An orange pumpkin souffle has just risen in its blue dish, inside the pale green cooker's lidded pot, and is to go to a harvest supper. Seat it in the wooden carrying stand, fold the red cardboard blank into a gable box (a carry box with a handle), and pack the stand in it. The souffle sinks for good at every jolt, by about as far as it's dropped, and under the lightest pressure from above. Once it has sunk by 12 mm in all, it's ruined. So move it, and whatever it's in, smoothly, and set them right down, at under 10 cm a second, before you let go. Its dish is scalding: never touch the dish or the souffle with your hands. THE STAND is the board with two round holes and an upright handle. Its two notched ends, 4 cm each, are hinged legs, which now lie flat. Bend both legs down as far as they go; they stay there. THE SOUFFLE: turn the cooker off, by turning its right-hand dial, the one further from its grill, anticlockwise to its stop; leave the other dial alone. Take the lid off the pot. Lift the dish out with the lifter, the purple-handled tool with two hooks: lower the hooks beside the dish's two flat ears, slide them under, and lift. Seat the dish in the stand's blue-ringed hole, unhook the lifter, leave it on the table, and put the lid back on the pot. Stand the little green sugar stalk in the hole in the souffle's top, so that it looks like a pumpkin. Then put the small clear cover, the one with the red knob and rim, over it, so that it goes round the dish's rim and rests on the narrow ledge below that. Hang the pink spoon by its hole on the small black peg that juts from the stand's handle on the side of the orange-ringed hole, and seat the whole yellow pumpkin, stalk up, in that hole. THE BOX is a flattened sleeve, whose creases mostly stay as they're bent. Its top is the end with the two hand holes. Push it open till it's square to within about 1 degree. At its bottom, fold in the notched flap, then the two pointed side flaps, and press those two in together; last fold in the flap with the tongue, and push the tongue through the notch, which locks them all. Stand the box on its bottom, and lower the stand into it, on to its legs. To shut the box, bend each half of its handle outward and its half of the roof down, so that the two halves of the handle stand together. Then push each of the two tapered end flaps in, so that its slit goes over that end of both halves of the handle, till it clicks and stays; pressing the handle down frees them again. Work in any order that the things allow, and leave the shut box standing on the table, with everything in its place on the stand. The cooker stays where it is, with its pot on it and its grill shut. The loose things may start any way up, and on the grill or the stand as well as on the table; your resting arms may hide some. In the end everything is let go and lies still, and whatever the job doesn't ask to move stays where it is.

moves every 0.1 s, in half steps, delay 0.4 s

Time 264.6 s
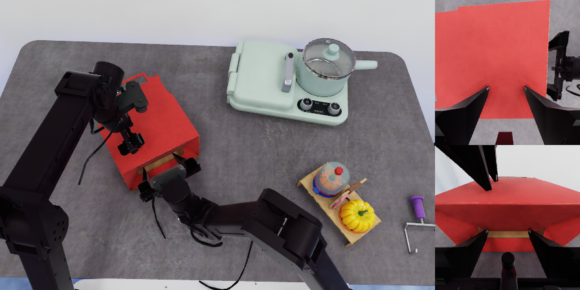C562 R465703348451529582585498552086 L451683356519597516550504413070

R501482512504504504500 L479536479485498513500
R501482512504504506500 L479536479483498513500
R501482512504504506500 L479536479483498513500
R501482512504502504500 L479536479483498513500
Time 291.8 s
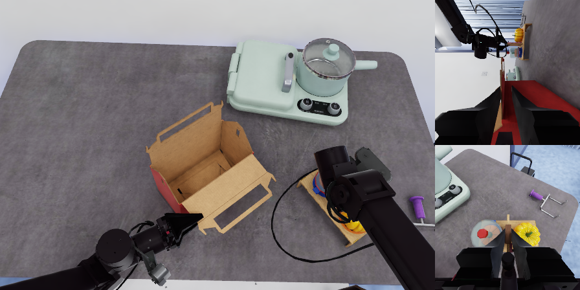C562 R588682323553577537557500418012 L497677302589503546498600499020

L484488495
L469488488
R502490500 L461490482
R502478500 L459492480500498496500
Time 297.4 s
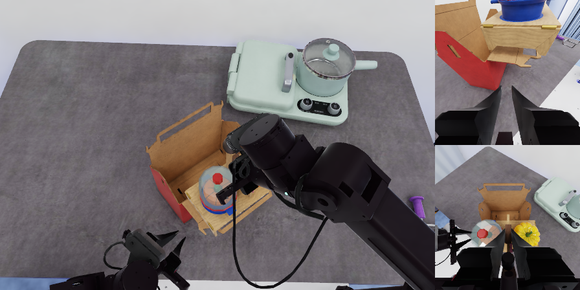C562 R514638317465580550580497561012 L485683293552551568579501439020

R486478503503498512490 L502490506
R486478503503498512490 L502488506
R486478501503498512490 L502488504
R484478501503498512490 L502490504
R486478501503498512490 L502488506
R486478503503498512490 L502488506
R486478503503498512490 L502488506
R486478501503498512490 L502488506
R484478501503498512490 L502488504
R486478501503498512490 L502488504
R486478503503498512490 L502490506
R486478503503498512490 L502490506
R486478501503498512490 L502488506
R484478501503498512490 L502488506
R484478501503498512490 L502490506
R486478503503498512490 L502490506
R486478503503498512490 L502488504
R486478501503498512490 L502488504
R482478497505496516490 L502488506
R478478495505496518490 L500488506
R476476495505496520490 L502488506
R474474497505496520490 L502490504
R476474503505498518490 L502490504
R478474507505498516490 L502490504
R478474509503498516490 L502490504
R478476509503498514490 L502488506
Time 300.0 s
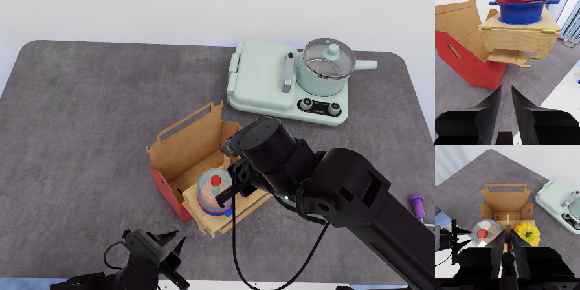C562 R512638316463578550579498562012 L485683293552551568579501439020

R473478511503498512490 L502490506
R473474515503498514490 L502490504
R469472524503498514490 L502488504
R462472530505498514490 L502488506
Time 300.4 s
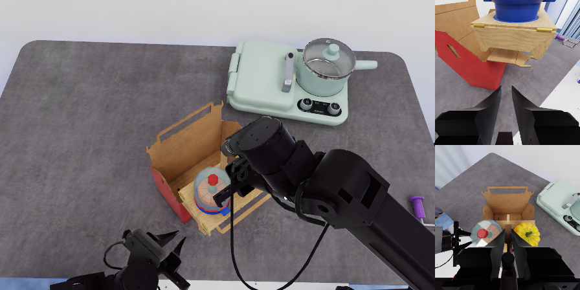C562 R511638317461577550578500562012 L485683293552551568579501439020

R460474536505498512490 L502490506
R458474536503498512490 L502490504
R458474538503496514490 L502488504
R458476536503496512490 L502488506
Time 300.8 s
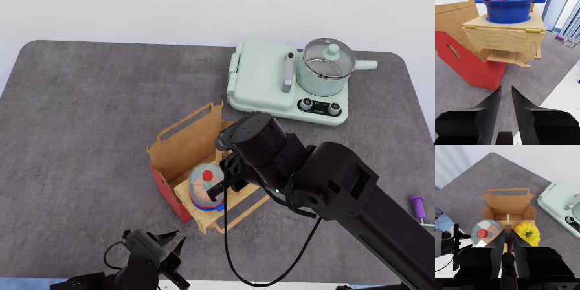C562 R508638319461577550579500562012 L485683293552551568579501439020

R458476536505496512490 L502490506
R460476534505498512490 L502490506
R471476523503498512490 L502488504
R473476521503498512490 L502488504
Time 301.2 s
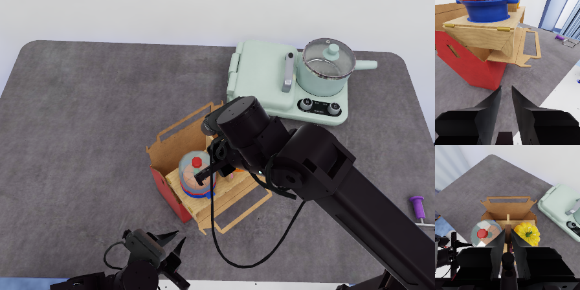C562 R504639325461577550579500562012 L485683293552551568579501439020

R471476523503496512490 L502488506
R471478523503496512490 L500488506
R475480519503496510490 L502490504
R477480515503498510490 L502490504
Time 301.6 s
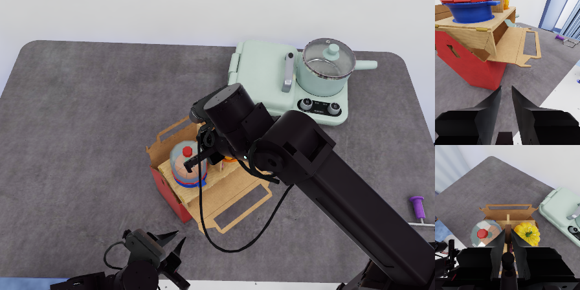C562 R499639331461577550579500562012 L485683293552551568579501439020

R477478511503498510490 L502490504
R479480511501498510490 L502490506
R481480513503498510490 L502490506
R481482513503498510490 L502488506
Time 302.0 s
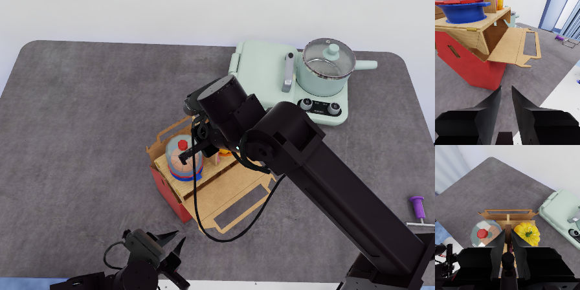C562 R496639335461577550579499562012 L485683293552551568579501439020

R481482513503498510490 L502488504
R484480509503498512490 L502490504
R486478505503498512490 L502490506
R486476503503496512490 L502488506
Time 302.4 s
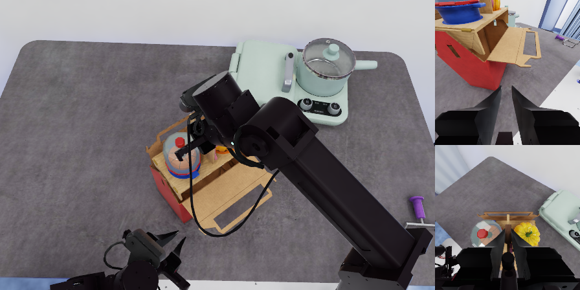C562 R495640337462578550579499562012 L485683293552551568579501439020

R486476503503496512490 L502488504
R486478503503498512490 L502490504
R486476503503498512490 L502490506
R484476503503498512490 L502488506
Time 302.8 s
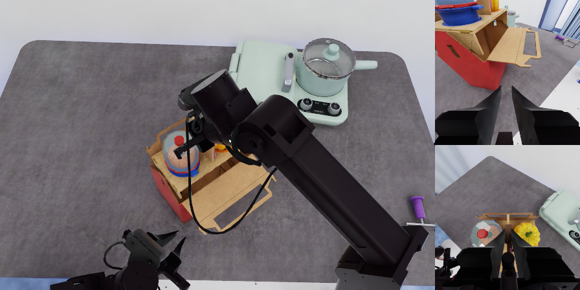C562 R495640338462578550579499562012 L485683293552551568579501439020

R484476501503498512490 L502488506
R486478501503498512490 L502488504
R486478503503498512490 L502488504
R486478503503498512490 L502490504
R486476503503498512490 L502490506
R486476503503498512490 L502488506
R486476503503498512490 L502488504
R484476503503498512490 L502488504
R484476501503498512490 L502488506
R486478501503498512490 L502490506
R486478503503498512490 L502488504
R486478503503498512490 L502488504
R486476503503498512490 L502490506
R486476503503498512490 L502488506
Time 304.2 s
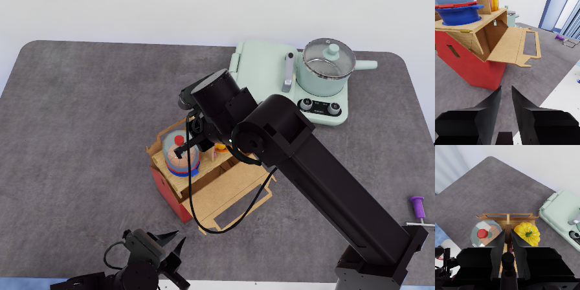C562 R495640338462578550579499562012 L485683293552551568579501439020

R486476503503498512490 L502488504
R486476503503498512490 L502490504
R486476501503498512490 L502488506
R484476501503498512490 L502488506
R486476503503498512490 L502490504
R486476505503498512490 L502488504
R486476505503498512490 L502488506
R486476503503496512490 L502488506
R484478503501496512490 L502488504
R486478503501498512490 L502488504
R486478501503498512490 L502488506
R486478501503498512490 L500490506
R484478501503498512490 L500490506
R486476503503498512490 L502488504
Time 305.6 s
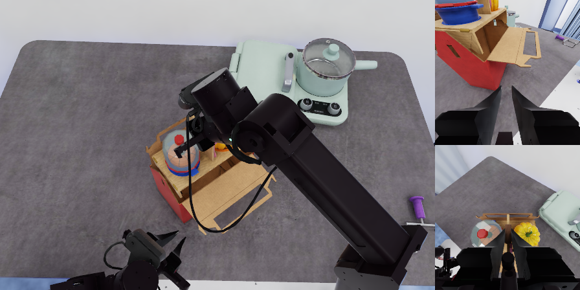C562 R495640338462578550579499562012 L485683293552551568579501439020

R486474503503498512490 L502490504
R486474503503498512490 L502490504
R486476503503498512490 L502490504
R486480501503498512490 L502490504
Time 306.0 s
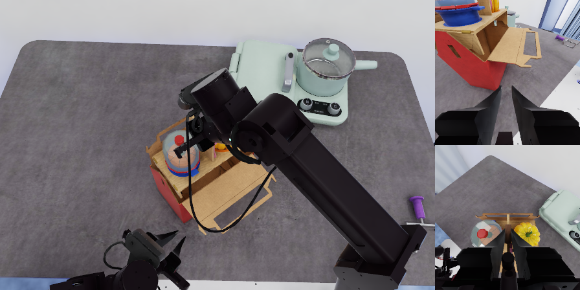C562 R495641338462578549579499562012 L485683293552551568579501439020

R486480501503498512490 L502490504
R486478503503498512490 L502490504
R486472503503498512490 L502492502
R486472503503498512490 L500496502
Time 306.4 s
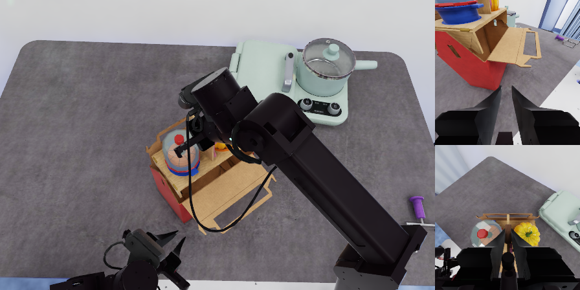C562 R495640338462578550579499562012 L485683293552551568579501439020

R486476501503498512490 L500496502
R486480501503498512490 L502496502
R486480503503498512490
R486476503503498512490
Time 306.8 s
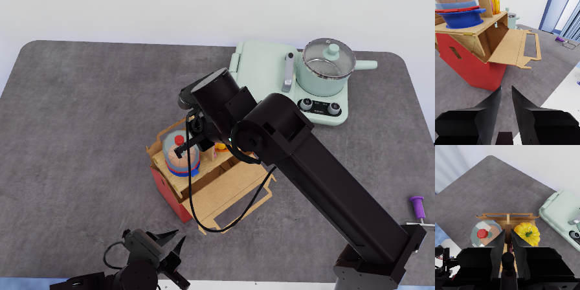C562 R495640338462578550579499562012 L485682293552550569579501439020

R484472503505498512490 L500496502
R484474503503498512490 L500496502
R486476503503498512490
R488478503503498512490
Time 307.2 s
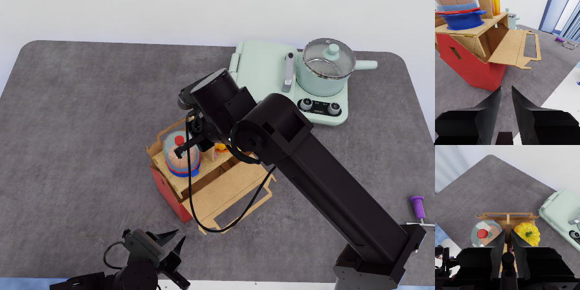C562 R495641338462578549579499562012 L485682293552550569579500439020

R486478503503498512490
R486478501503498512490
R486476501503498512490
R486476503503498512490
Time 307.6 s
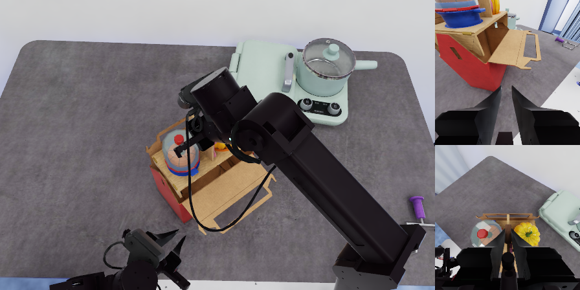C562 R494640338462578550579499562012 L485682293552550569579500439020

R486476503503498512490
R486476501503498512490
R486476501503498512490
R486476501503498512490
R486476503503498512490
R486476503503498512490
R488480503503498512490
R488482501503498510490
R490482501503498510490
R492482502504500508490
